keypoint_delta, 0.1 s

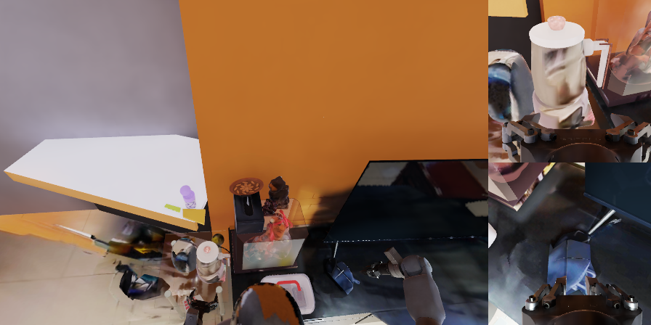R 651 1264 455, -31 91 27, 80 10 59, 28. L -148 1274 356, 14 57 81, 99 0 -17, 103. Camera 1441, 2 72 69, 100 -3 0

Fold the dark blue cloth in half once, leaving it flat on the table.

R497501501494500495501502501
